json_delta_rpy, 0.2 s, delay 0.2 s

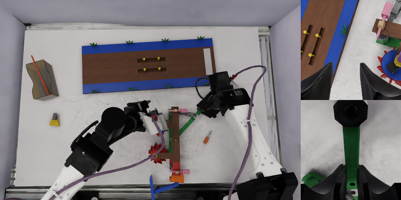R 376 -228 61, 7 -5 -100, -70 -72 -1, 14. L 367 -12 228, 45 -76 -47, -89 -37 -27, 31. Camera 310 -6 841, 13 -1 -99, 0 -100 1

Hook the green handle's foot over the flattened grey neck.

{"right": {"grip": 0.00}, "left": {"position": {"x": 2.0, "y": -5.5, "z": -23.0}, "rotation": {"roll": -2.2, "pitch": 3.8, "yaw": -4.5}, "grip": 0.37}}
